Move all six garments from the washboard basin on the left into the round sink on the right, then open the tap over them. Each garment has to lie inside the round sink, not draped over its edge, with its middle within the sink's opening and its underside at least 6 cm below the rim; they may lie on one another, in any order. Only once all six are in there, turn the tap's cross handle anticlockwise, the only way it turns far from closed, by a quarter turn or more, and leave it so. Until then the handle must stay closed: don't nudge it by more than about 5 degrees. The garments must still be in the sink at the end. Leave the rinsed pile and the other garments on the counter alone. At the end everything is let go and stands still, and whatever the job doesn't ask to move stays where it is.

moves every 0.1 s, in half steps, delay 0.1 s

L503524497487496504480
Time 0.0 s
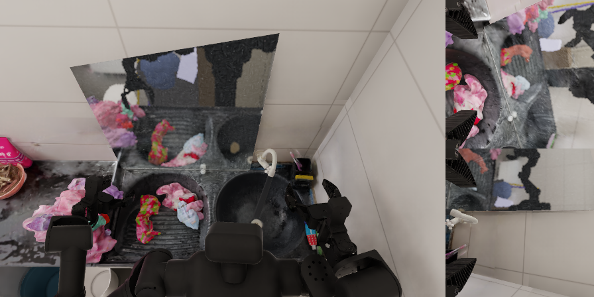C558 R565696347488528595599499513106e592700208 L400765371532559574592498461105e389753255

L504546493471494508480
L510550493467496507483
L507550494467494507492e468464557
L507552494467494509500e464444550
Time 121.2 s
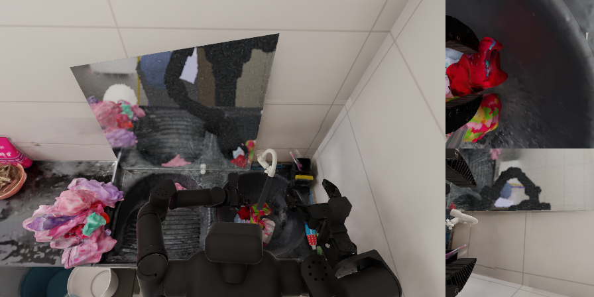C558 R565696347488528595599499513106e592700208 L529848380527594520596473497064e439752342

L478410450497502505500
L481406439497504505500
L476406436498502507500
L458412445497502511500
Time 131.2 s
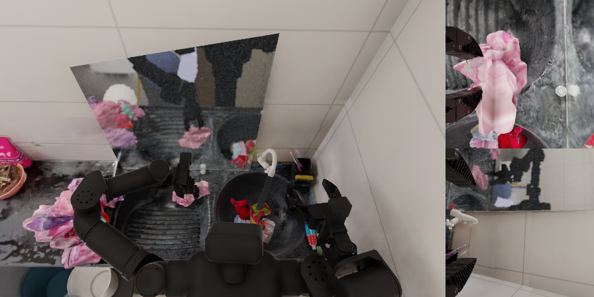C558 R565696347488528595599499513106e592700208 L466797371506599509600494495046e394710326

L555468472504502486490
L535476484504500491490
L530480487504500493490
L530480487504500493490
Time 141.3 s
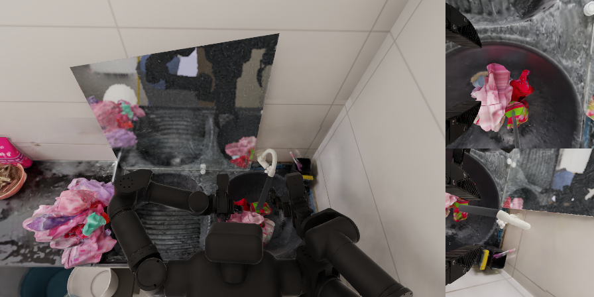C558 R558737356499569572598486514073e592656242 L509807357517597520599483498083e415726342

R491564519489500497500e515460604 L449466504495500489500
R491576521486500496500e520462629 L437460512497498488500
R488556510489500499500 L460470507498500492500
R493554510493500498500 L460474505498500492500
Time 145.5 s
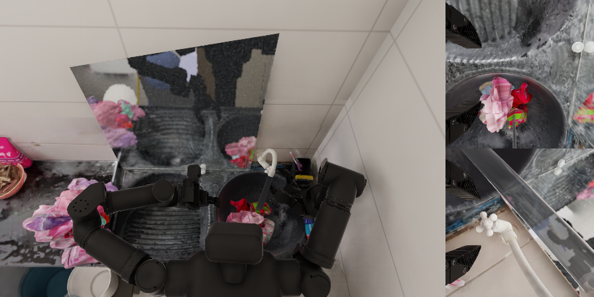C558 R563793399464538585550431552073e593689341 L488795359529595514596470499083e390720322

R482514532505498503500
R490510517
R491508513502498501500e514514498
R492508515504498501500e515516500
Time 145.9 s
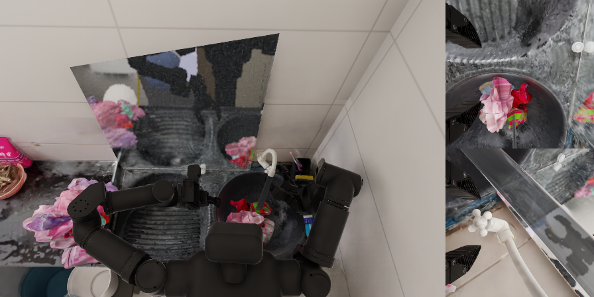C558 R561795404462535586550430551073e593693342 L488795359529595514596470499083e390720322

R492506517
R491506513502498501500
R493506512
R493506512502500501500
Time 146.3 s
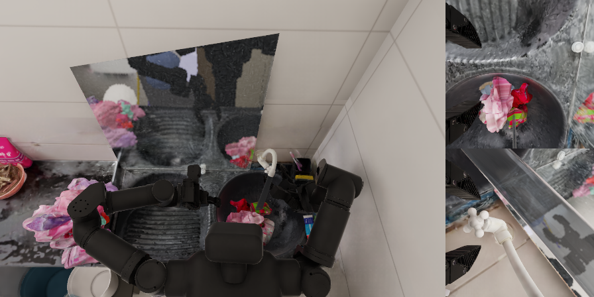C558 R559797407461533586550429550073e595696343 L488795359529595514596470499083e390720322

R493504512503500503500
R494504508
R499502502
hold
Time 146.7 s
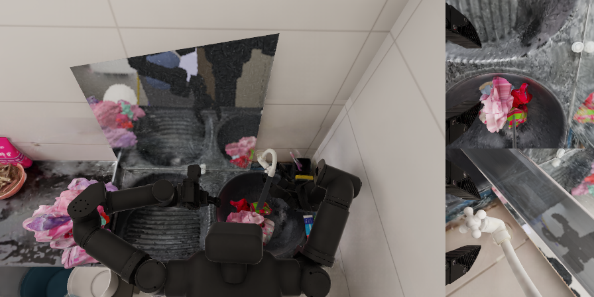C558 R558797409461531586551429549073e595697343 L488795359529595514596470499083e390720322

hold
hold
R500502500500500500460
R500502500500500500460
R500500500500500500460
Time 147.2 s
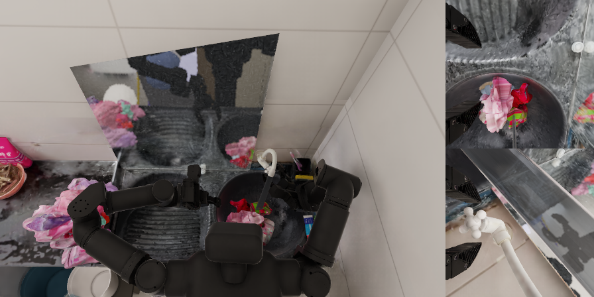C558 R558797409461531586551429549058e595697343 L488795359529595514596470499083e390720322

R498500501500500500460
R498500501500500500460
R500500500500500500460
R498500501506494486490
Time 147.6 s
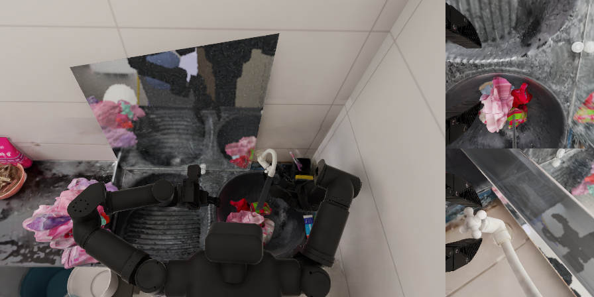C558 R558797409461531586551429549051e593697344 L488795359529595514596470499083e390720322

R498500501513488473490
R498500501514486469490
R498502499514488467490
R498500499514486467490e491484498
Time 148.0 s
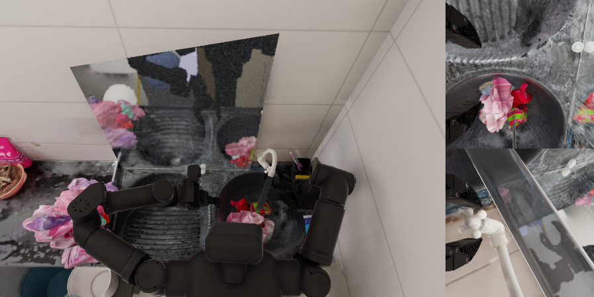C558 R558797409460531586534418545050e590696345 L488795359529595514596470499083e390720322

R498500499514486467490e505484495
R499500498514488469490
R497500497514488469490
R497500497514486469490e493490498
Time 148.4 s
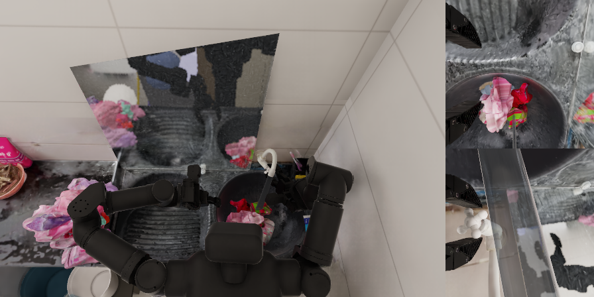C558 R558797409460531586509408537049e587693345 L488795359529595514596470499083e390720322

R499502496512486470490e507490494
R499500498512488470490
R499502496514488469490
R499502496514486469490e494498502
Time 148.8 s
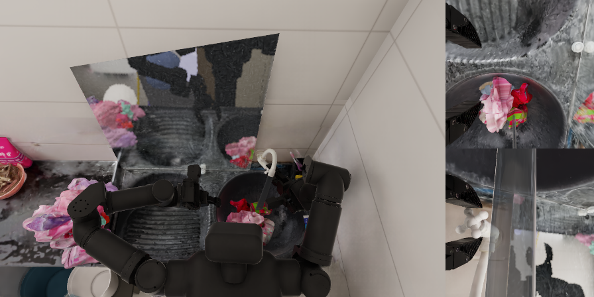C558 R558797409459531585482405526048e584691345 L488795359529595514596470499083e390720322

R499502496514486469490e508498498
R499502498514488469490
R499502496514488469490
R499502496514488469490e495504504
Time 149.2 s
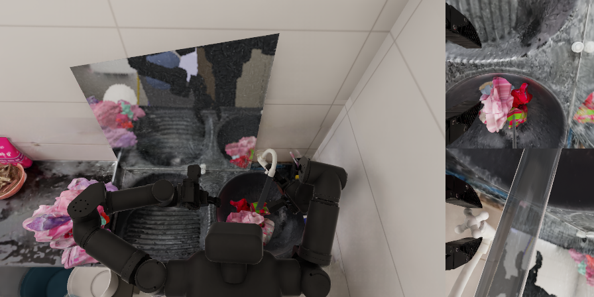C558 R558797409458532585458410513048e581692346 L488795359529595514596470499083e390720322

R499502496514486469490e506506500
R499502496515488471490
R499502496514486469490
R499502496514486467490e495512505
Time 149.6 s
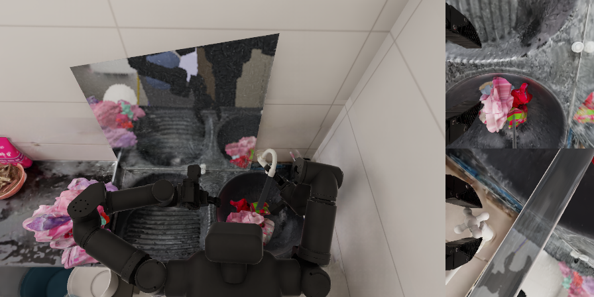C558 R558797409457532585438421499048e579693347 L488795359529595514596470499083e390720322

R499502496514486469490e507514502
R499502496515488471490
R499502496514486469490
R499504496514486469490e495520505
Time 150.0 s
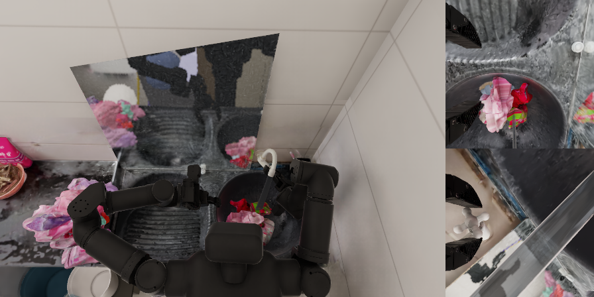C558 R558797409457533584423438484049e577696348 L488795359529595514596470499083e390720322

R499504496516486468490e505522505
R499502496515486471490
R499504496514486469490
R499504496509490481490
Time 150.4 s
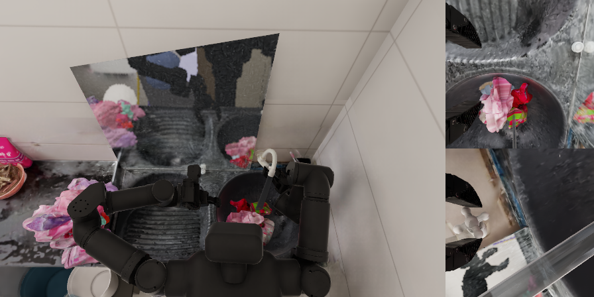C558 R558797409456533584414457472050e575700350 L488795359529595514596470499083e390720322

R499504496503496495490e506506500
R499504498e510500499
R501504498
R499502498
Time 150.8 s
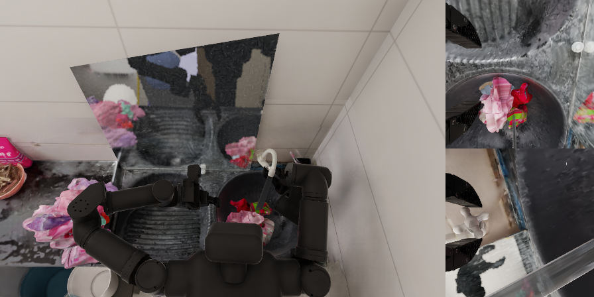C558 R558797409455532583413462468050e574701350 L488795359529595514596470499083e390720322

R499502496
R499502498
R501502498
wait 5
R499502498498500501526
R499502498498500501526
R500500500500500500523
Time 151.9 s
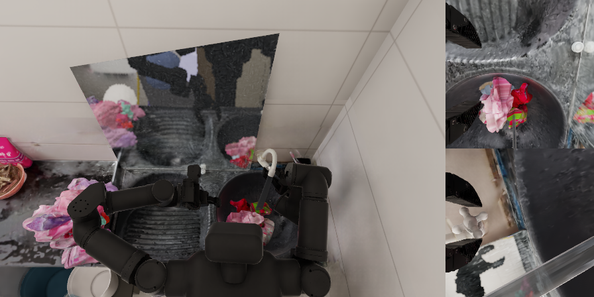C558 R558798408455533583413461469059e574701350 L488795359529595514596470499083e390720322

R501496504502500499510
R501496504
hold
hold
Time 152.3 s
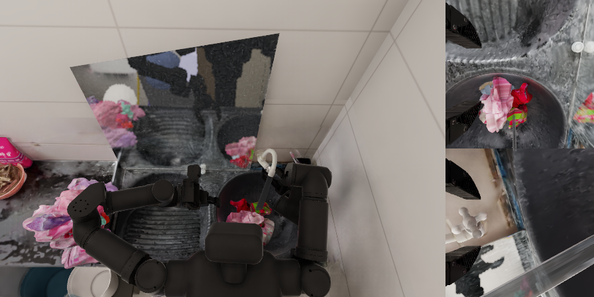C558 R558798408455533583413462469075e575701350 L488795359529595514596470499083e390720322

hold
R510492483
R518486468
R517492472
R514492477497504503500
R512492478495504505500
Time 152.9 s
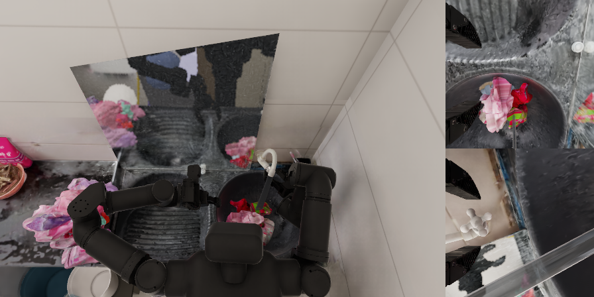C558 R560796404455533583413461469075e578700349 L488795359529595514596470499083e390720322

R512492478496504507500e535488490
R512494482496502507500e535490490
R512494484497502505500
R509496487497502503500
